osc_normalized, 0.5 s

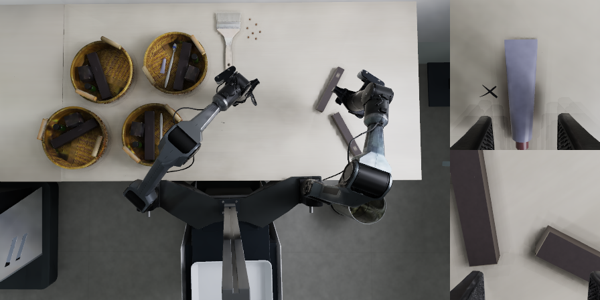R 296 -418 123, 7 -2 -100, -59 -81 -3, 56. L 360 -49 25, 5 -5 -100, 53 -85 7, 35. Camera 110 2 1146, 4 1 -100, -3 -100 -1

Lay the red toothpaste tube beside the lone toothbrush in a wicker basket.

[0.000, 0.000, 0.000, 0.000, 0.000, 0.000, -0.11, -0.001, 0.002, -0.087, 0.003, 0.011, 0.002, 0.50]
